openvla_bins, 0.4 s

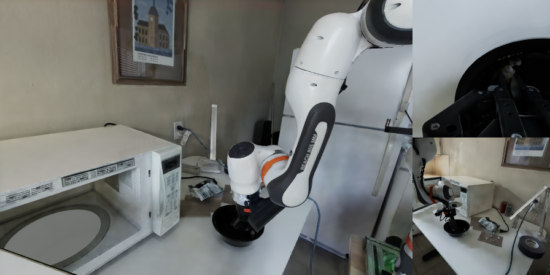R 154 320 704, 18 84 51, -81 42 -41, 14. Camera 522, 6 -96 -27

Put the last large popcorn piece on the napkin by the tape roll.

128 127 128 128 128 128 41
